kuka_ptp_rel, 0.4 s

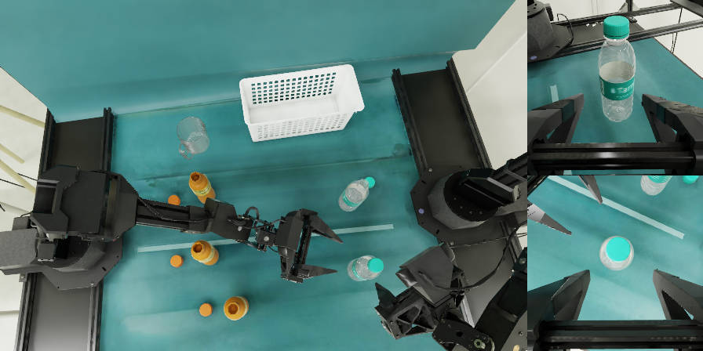R joints 52 -2 17 -29 92 120, -159 -213 199, 51 20 -84, 40 -92 3, 55. L joints -3 31 17 28 -39 -18, -100 -126 116, -35 -91 -21, -93 36 -1, 55. Camera -164 21 844, 34 -2 -94, -11 -99 -2

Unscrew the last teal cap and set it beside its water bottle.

R: PTP_REL {A1 -0.57, A2 -0.33, A3 1.06, A4 -0.08, A5 -1.32, A6 0.04}
R: GRIP(45.7)
L: PTP_REL {A1 -0.57, A2 1.50, A3 -1.61, A4 -0.82, A5 0.25, A6 0.55}
L: GRIP(56.4)
